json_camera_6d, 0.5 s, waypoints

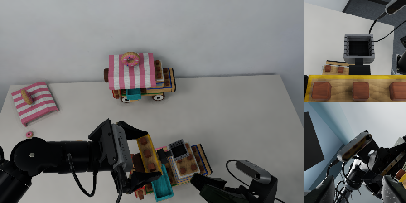R 94 154 420, -82 -54 -20, -19 -7 98, 44. L -9 112 488, 87 8 48, 28 72 -63, 95. Camera 800, 0 -54 -84
{"right": {"position": [0.094, 0.154, 0.420], "rotation": [0.543, -0.838, 0.049, -0.195, -0.069, 0.978], "gripper": 0.044}, "left": {"position": [-0.009, 0.112, 0.488], "rotation": [0.399, -0.689, -0.606, 0.282, 0.721, -0.634], "gripper": 0.095}}

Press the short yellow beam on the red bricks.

{"right": {"position": [0.093, 0.156, 0.423], "rotation": [0.536, -0.843, 0.046, -0.184, -0.064, 0.981], "gripper": 0.045}, "left": {"position": [-0.040, 0.141, 0.551], "rotation": [0.616, -0.524, -0.588, 0.234, 0.835, -0.498], "gripper": 0.054}}
